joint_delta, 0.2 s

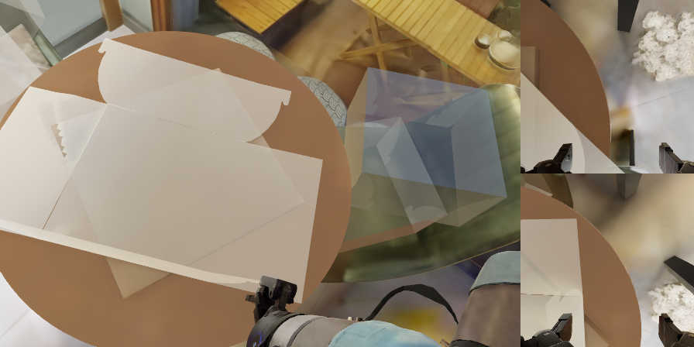R joints 121 -121 132 -115 -91 -24, 213 -25 220, 21 11 -97, -81 57 -11, 87. L joints 79 -97 117 -116 -92 -22, 457 337 201, 9 -6 -99, -18 98 -8, 88. Camera 217 52 751, 36 -31 -88, -36 -91 18

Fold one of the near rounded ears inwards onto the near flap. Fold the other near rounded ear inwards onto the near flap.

R466510509482508467459 L490524481495501490458
